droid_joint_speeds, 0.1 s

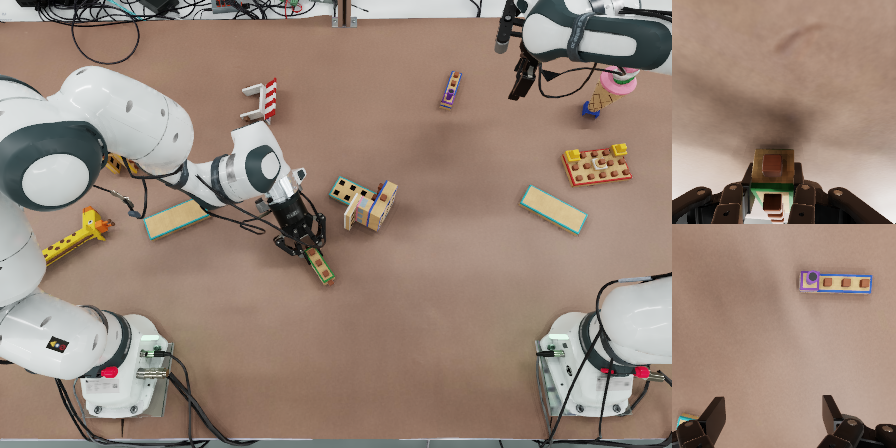R joints -7 12 20 -115 -4 127 -57, 577 -395 202, 0 0 -100, 95 -30 0, 82. L joints -22 30 -25 -130 -46 134 -37, 209 92 21, -60 -37 -71, 52 -85 0, 32. Camera -89 23 1038, 35 1 -94, 0 -100 -1

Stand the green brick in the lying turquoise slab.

[0.00, 0.00, 0.00, 0.00, 0.00, 0.00, 0.00, 0.09, 0.03, 0.01, -0.03, -0.01, -0.09, 0.02, 0.09, 1.00]
